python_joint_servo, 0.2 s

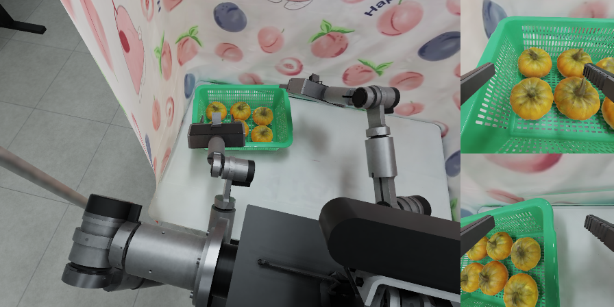R joints 155 -118 -86 -46 0 69 15, 611 68 165, 56 45 -70, 21 -89 -41, 92. L joints 77 116 99 111 -140 71 -12, 459 299 139, 79 22 -57, 27 -96 0, 91. Camera -19 142 890, 43 10 -90, 23 -97 0
right.servo_j([2.705, -2.063, -1.508, -0.800, -0.006, 1.210, 0.255])
right.gripper.move(0.092)
left.servo_j([1.349, 2.025, 1.726, 1.931, -2.442, 1.239, -0.208])
left.gripper.move(0.091)

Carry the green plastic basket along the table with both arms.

finish()
